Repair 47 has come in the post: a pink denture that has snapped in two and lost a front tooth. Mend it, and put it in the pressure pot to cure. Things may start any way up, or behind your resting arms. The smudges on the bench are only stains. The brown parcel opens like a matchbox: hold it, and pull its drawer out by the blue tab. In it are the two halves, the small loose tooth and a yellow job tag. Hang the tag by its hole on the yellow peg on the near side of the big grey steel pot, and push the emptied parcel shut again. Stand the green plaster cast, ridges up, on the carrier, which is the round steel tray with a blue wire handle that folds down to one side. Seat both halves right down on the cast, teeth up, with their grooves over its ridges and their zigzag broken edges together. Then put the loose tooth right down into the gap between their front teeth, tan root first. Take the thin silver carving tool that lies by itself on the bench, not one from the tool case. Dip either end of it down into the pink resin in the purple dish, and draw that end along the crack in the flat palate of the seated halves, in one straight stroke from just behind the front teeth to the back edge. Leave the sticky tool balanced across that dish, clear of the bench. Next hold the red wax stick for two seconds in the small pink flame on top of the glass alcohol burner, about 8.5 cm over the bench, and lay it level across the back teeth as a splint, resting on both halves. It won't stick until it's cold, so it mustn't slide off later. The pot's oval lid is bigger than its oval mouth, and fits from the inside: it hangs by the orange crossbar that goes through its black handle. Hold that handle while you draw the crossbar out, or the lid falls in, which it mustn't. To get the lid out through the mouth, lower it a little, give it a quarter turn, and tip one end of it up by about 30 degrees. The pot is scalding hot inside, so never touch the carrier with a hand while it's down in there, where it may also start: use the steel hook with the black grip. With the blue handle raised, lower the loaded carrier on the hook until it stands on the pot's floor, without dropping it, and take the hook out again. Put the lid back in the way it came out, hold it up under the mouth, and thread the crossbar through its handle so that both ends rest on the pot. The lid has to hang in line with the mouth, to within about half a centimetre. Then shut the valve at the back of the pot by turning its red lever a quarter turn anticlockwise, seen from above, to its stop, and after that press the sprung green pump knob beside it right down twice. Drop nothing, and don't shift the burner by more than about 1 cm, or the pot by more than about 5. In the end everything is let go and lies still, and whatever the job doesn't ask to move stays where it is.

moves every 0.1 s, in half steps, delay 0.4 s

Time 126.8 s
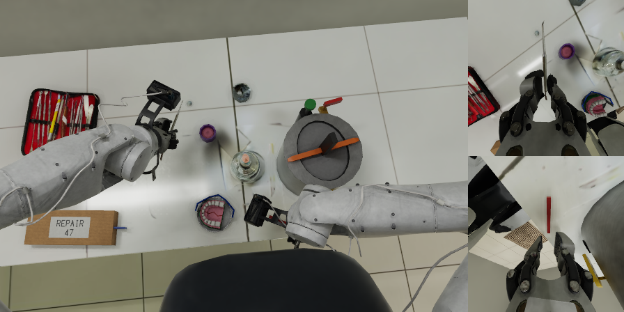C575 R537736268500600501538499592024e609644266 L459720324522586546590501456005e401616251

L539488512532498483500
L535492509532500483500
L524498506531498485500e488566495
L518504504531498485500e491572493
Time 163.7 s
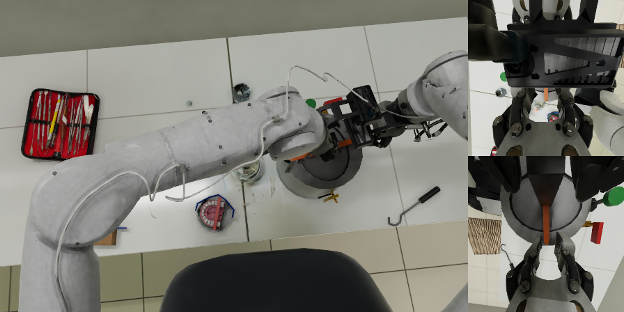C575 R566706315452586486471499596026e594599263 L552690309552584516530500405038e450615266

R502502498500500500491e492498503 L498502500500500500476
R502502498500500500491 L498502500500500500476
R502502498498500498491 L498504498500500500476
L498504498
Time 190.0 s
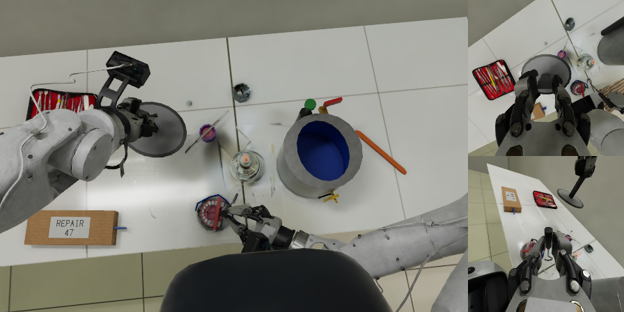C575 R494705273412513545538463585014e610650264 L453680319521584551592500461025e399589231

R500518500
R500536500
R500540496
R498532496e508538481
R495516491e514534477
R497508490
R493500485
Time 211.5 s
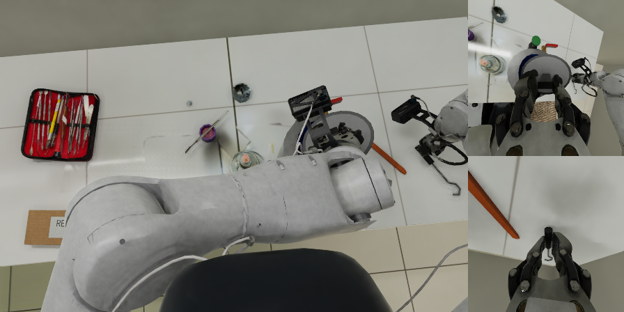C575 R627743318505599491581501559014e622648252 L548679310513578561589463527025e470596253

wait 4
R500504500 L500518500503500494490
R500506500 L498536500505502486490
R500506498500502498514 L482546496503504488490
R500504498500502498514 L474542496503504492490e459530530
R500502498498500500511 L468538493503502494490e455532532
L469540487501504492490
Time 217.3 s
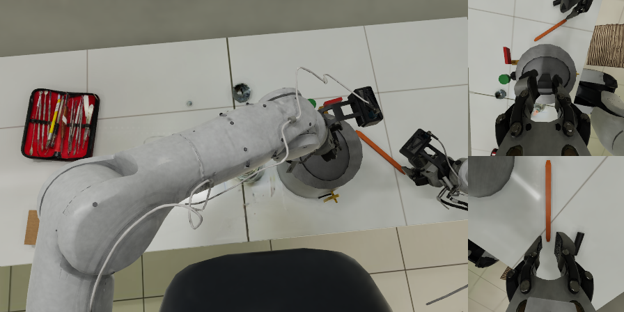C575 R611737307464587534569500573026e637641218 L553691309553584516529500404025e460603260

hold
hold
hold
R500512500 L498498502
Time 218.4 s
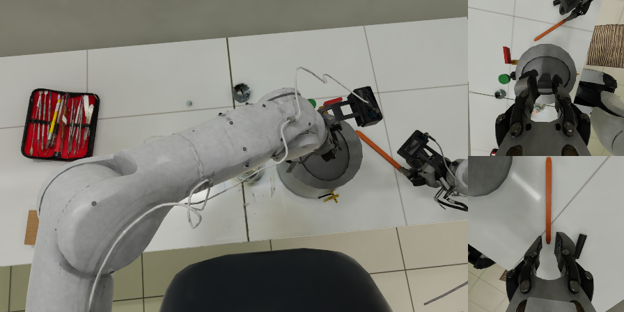C575 R610740308463586535569500573026e637641220 L553692309552584516530500404025e460603260

R502520496 L502500498
R502514496 L500498500
R502508498498502500475 L500498500e491510505
R502504500500502500475 Le491510505
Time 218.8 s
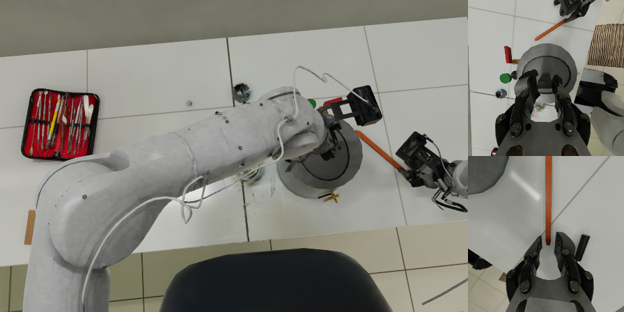C575 R610742308463586535569500573026e636642221 L552691310552584516530500404025e458604261

R502504500500500498486
R502504498498500498491
R502504498498500500491
R502504498500500500491
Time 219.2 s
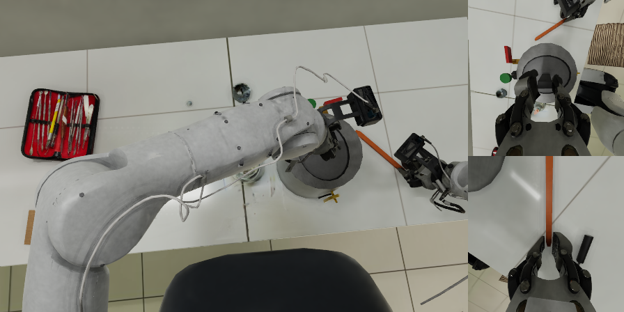C575 R610744307463586535569500573013e636642222 L552691310552584516529500404025e458605262

R502504498
R502504496
R502504496
R502504496
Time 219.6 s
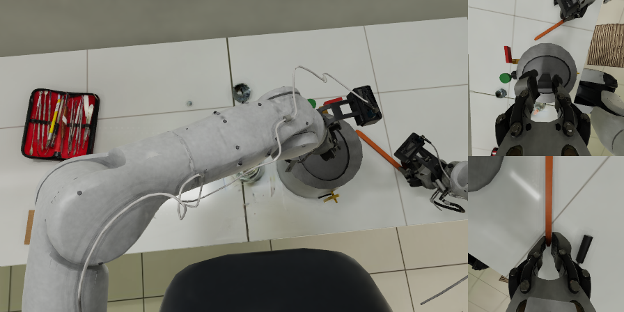C575 R611744308463586535569500573011e636642222 L552691310552584516530500404025e457606262

R502504496
R502504496
R502504496
R500504498
R503478508
R505454516500496498491
R507430535506490497491
R506420547508486497491
R508418549510486497491
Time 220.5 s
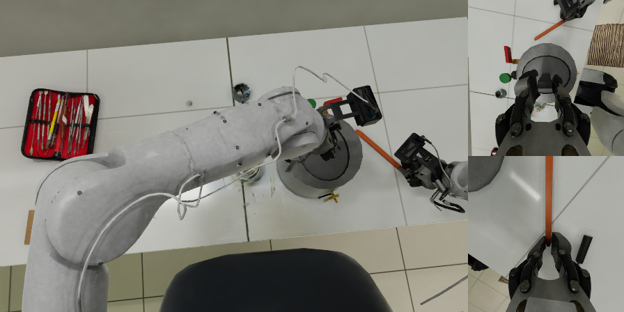C575 R611744307464587534569500573011e636642222 L552691310552584516530500404025e457606262

R511418551510486497491
R510418549509484495491
R508418551509482495491
R500418546508474497491
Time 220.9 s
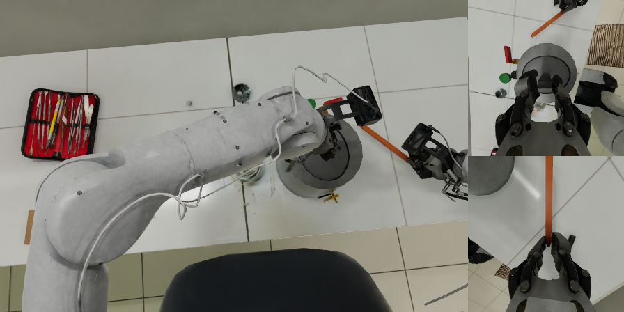C575 R612732312463587533563497578011e636641221 L552691310552584516530500404025e457606262

R496422542510474495491
R497450530506482501491
R490462521506486497491
R495476510496480502491e472370566
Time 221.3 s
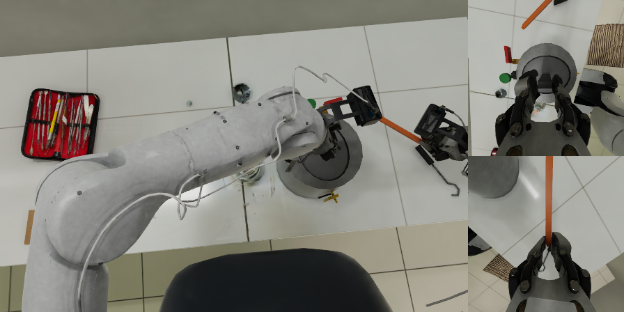C575 R613718319461587531551492586011e636641224 L552691310552584516530500404025e457606262

R485464515493468505491e438318607
R509454507492462501491e410292629
R546430504493458491491e394294627
R576414499495456486491e390316613
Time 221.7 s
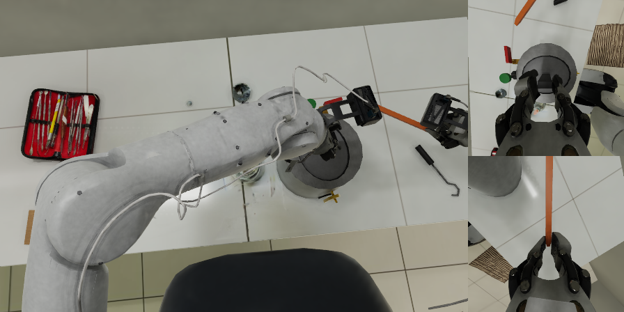C575 R611710324460586531541487590011e635639228 L552691310552584516530500404025e457606262

R587404498496454482491e395356593
R567408496495452484491e405402580
R533424495493450489491e411440574
R503448494491452493491e419472571
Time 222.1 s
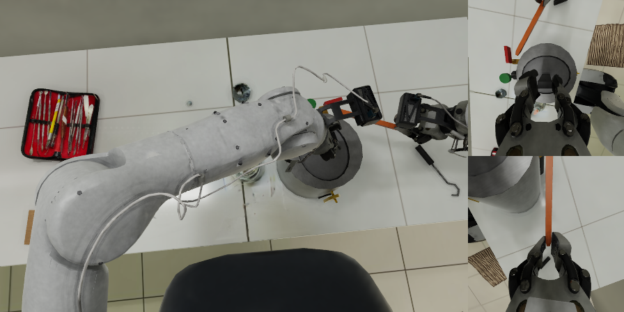C575 R596713326447583518522493597011e628626243 L552691310552584516530500404025e457606262

R482472494490454495491e430494564
R470500495492464495491
R466516493494474497491
R474512496498484500491
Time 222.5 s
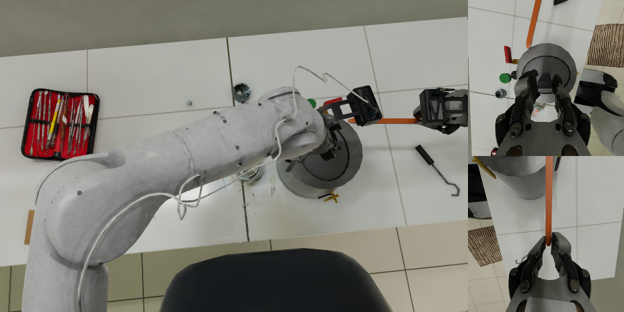C575 R603701325448586502494495600011e615612256 L552691310552584516530500404025e457606262

R478512500500494502491
R480514498
R478516496e485494509
R482510498e481492508
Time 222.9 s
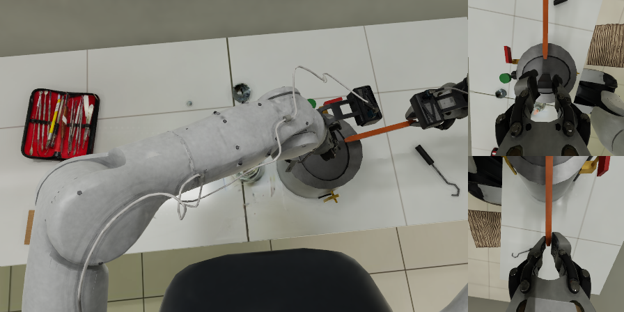C575 R598701323452586485471500596011e605613264 L552691310552584516530500404025e457606262

R490510497
R492508499
R490506499
R486506499
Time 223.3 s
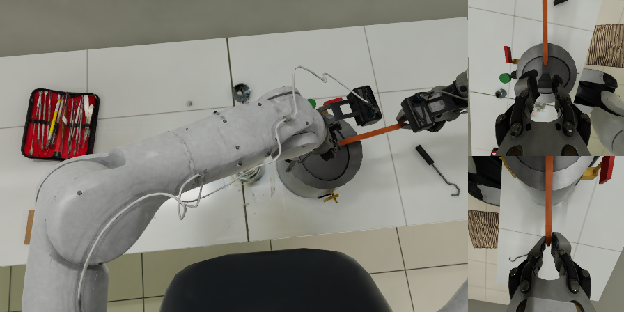C575 R594704323451586485470500595011e603613265 L552691310552584516530500404025e457606262

R482504500
R486500503e483492507
R492498503e483492507
hold
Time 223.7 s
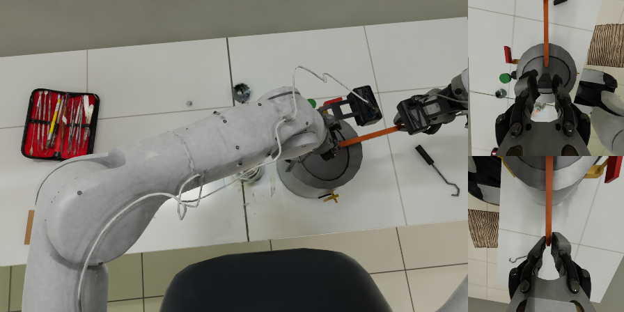C575 R594706322452586484470501595011e602612266 L552691310552584516530500404025e457606262

hold
R496498502
R496498502
R496498502
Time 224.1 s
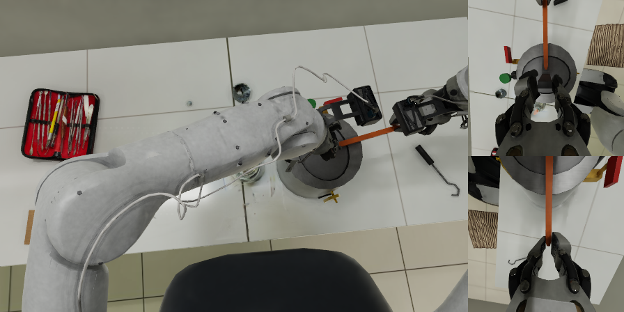C575 R592707322452586484469500595011e600612267 L552691310552584516530500404025e457606262

hold
hold
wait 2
R494500499
R490500497
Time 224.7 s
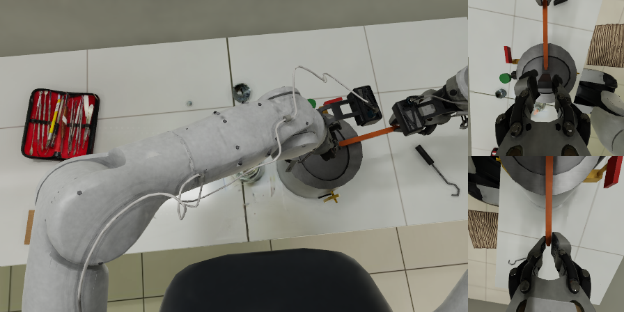C575 R592707322451586484469500595011e600611267 L552691310552584516530500404025e457606262

R486500497
R486498497
R488498497
R488498497e482488504
R486500497e479486506
R493502493
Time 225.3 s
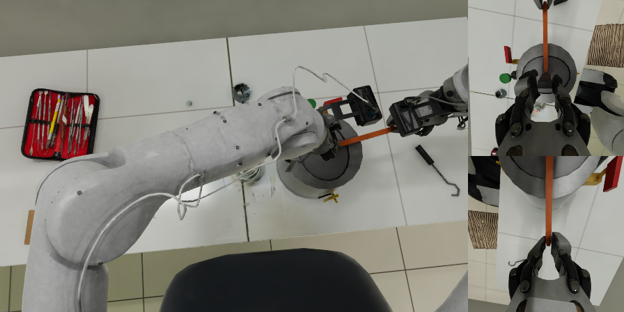C575 R590707321451586484469500595011e600610267 L552691310552584516530500404025e457606262

R493502493
R490500495
R490500497
R486500497e482490504
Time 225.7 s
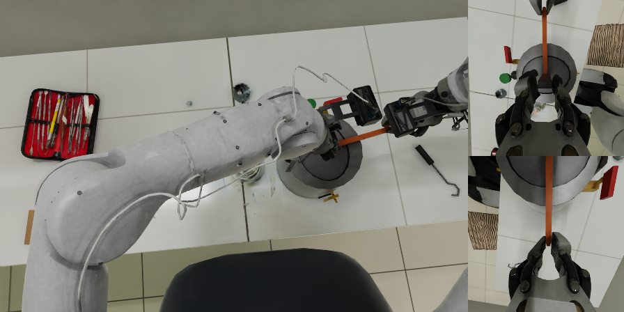C575 R587706321451586484469500595011e597608267 L552691310552584516530500404025e457606262

R486500497e478488504
R490500495
R493500493
R488500495
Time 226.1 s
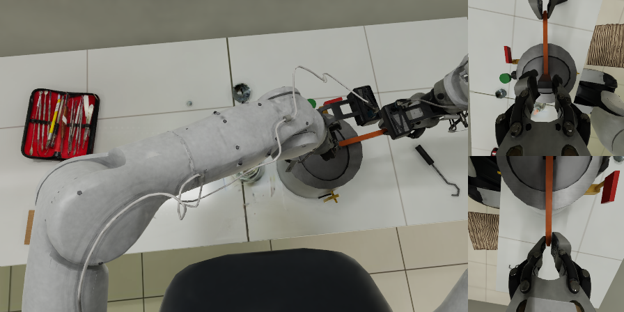C575 R585707320451586485469500595010e596607267 L552691310552584516530500404025e457606262

R488500495
R488500497
R486500497e480490504
R488500497e475490506
